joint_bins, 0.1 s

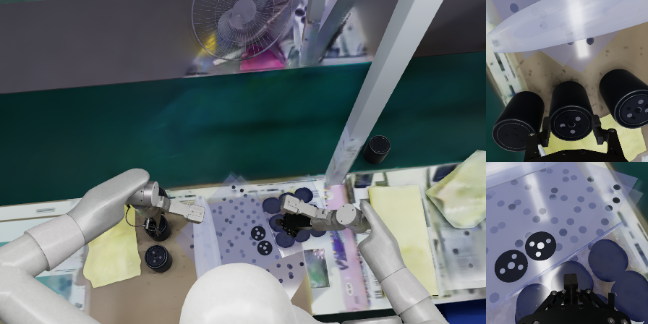R joints 1 41 -22 -96 6 17 55, 368 -124 25, 22 71 -67, 96 -29 0, 0. L joints -101 48 124 -103 -22 35 -58, 381 231 111, 0 0 -100, -98 19 0, 54. Camera 33 -3 1293, 40 -2 -92, -9 -100 -2

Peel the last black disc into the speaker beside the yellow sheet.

128 128 127 128 128 129 128 0 130 121 125 127 126 132 130 191
